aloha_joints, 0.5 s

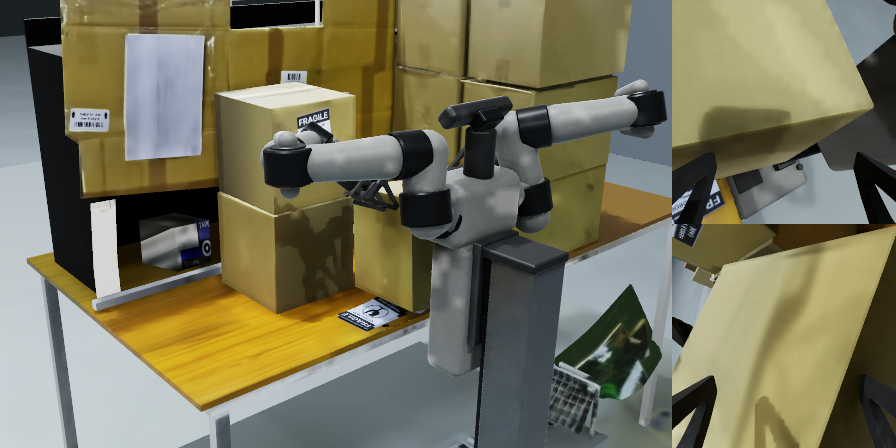R joints -80 129 -81 -134 110 39 -34, 261 -256 324, 59 65 -47, 17 -68 -72, 90. L joints -78 67 -64 -132 56 29 -75, 234 5 317, -53 -58 -62, -85 41 34, 89. Camera -981 1166 885, 72 -60 -34, -64 -77 0
[-1.353, 1.172, -1.118, -2.303, 0.976, 0.502, -1.316, 0.98, -1.396, 2.251, -1.417, -2.339, 1.923, 0.682, -0.595, 1.00]

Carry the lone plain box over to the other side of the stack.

[-1.384, 1.725, -1.238, -2.349, 1.145, 0.514, -1.342, 0.99, -1.317, 1.861, -1.450, -2.400, 1.938, 0.423, -0.680, 0.99]
